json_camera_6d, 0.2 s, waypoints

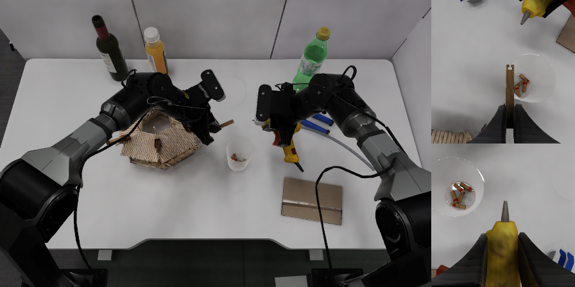R 127 -51 783, -37 21 91, 12 -96 27, 23. L -3 -41 769, 52 28 81, 35 79 -50, 6. Camera 859, 0 -42 -91
{"right": {"position": [0.127, -0.051, 0.783], "rotation": [-0.922, -0.206, -0.327, 0.118, -0.955, 0.271], "gripper": 0.023}, "left": {"position": [-0.003, -0.041, 0.769], "rotation": [0.776, -0.547, -0.314, 0.355, 0.790, -0.500], "gripper": 0.006}}

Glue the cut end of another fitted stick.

{"right": {"position": [0.128, -0.051, 0.783], "rotation": [-0.922, -0.206, -0.327, 0.118, -0.955, 0.271], "gripper": 0.000}, "left": {"position": [-0.031, -0.041, 0.763], "rotation": [0.713, -0.683, -0.160, 0.541, 0.681, -0.493], "gripper": 0.000}}
